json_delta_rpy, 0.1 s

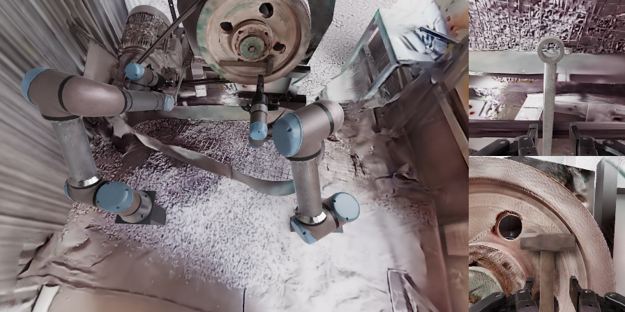R 594 -120 739, 100 -4 -4, -5 -4 -100, 44. L 697 382 559, 50 -26 -83, 8 96 -25, 40. Camera -179 -9 1555, 41 0 -91, 4 -100 2

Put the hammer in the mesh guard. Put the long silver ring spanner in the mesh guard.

{"right": {"position": {"x": 13.0, "y": -0.3, "z": 0.6}}, "left": {"position": {"x": 5.8, "y": -3.0, "z": -7.8}, "grip": 0.46}}
